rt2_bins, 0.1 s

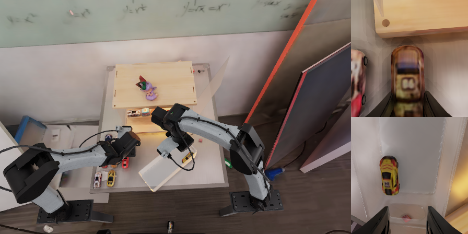R 225 -90 103, -5 -11 -99, 77 63 -11, 36. L 268 150 21, 52 -6 -85, -6 -100 4, 28. Camera -93 -42 956, 47 -3 -88, -5 -100 1

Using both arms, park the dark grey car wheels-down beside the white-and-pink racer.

0 128 128 128 128 128 128 161 128 128 128 127 128 128 209
